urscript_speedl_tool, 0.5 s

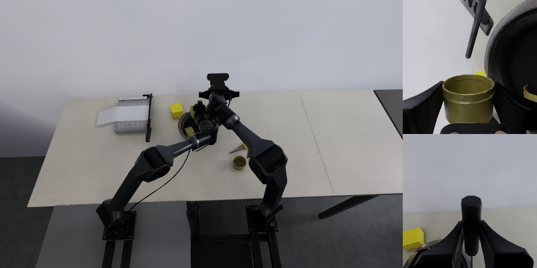R 76 716 679, 6 49 87, 100 -6 -4, 22. L -18 858 664, -22 45 87, 3 89 -45, 61. Camera 1031, 0 85 53, 100 0 0

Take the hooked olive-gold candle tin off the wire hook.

speedl(in_tool([-0.059, 0.078, -0.004, -0.08, -0.21, -0.34]), a=5) # right
rq_move(255) # right
speedl(in_tool([-0.095, 0.004, -0.029, -0.12, -0.05, 0.09]), a=5) # left
rq_move(201) # left
